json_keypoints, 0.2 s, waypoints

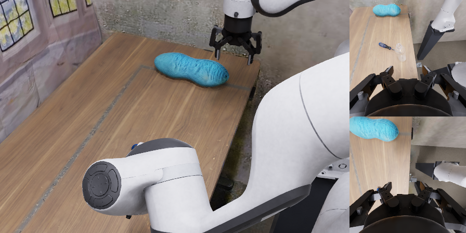R 325 -249 314, -1 -1 -100, -100 -3 1, 85. L 368 211 228, -5 -58 -81, -100 9 0, 85. Camera 171 668 926, 26 -69 -68, -94 -35 0
{"right": {"points": [326.6, -247.6, 434.2, 377.8, -247.5, 313.7, 272.9, -251.0, 314.8]}, "left": {"points": [373.9, 281.3, 324.9, 315.6, 216.1, 227.3, 420.1, 206.6, 227.8]}}

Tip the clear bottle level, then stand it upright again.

{"left": {"points": [406.9, 288.4, 262.1, 341.6, 206.5, 183.5, 445.6, 192.6, 181.6]}}
